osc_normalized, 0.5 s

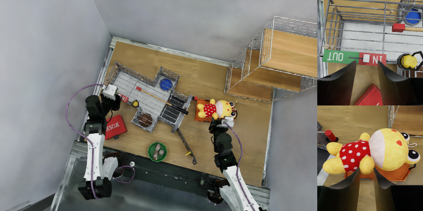R 358 -186 156, 93 11 -36, 12 -99 1, 23. L 347 363 193, 85 -14 -51, -16 -99 1, 40. Camera 172 93 1117, 19 4 -98, 23 -97 0

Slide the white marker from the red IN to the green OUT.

[0.002, -0.006, 0.009, 0.000, -0.002, -0.005, 1.00, 0.059, 0.015, -0.068, 0.017, -0.013, 0.000, -0.01]
